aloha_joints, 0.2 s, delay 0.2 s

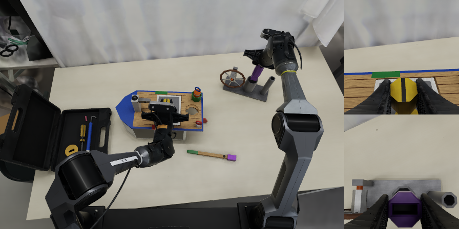R joints -9 128 -121 -9 62 21, 550 -374 194, 43 -17 -89, -38 -92 -1, 32. L joints -55 114 -60 -72 -51 41, 394 6 172, 94 -8 -34, -8 -100 -1, 26. Camera 0 -11 866, 45 0 -90, -3 -100 -1
[-0.953, 1.992, -1.050, -1.248, -0.882, 0.710, 0.26, -0.165, 2.238, -2.118, -0.158, 1.087, 0.364, 0.32]

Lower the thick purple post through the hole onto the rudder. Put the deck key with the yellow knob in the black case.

[-0.950, 1.976, -1.052, -1.249, -0.859, 0.716, 0.00, -0.165, 2.233, -2.120, -0.157, 1.087, 0.364, 0.00]
